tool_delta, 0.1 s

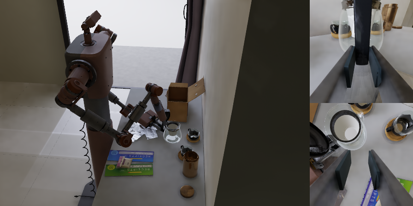R 59 1173 1500, 31 95 10, 26 2 -97, 25. L 40 1314 1621, 74 17 -65, -66 -1 -75, 19. Camera 1356, 0 56 83, 100 0 0

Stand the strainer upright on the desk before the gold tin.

R521489515495487523499 L500500500500500500481
